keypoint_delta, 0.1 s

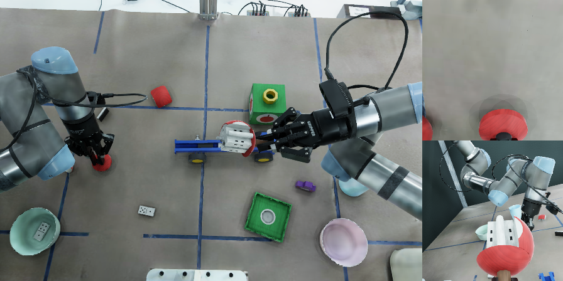R 117 552 198, -94 31 -16, -8 27 96, 16. L -315 757 219, 3 89 -45, 100 0 7, 17. Camera 807, 1 94 35, 100 -1 0

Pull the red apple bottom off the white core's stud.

R500500500499504516501496485 L502504499482500499517500501
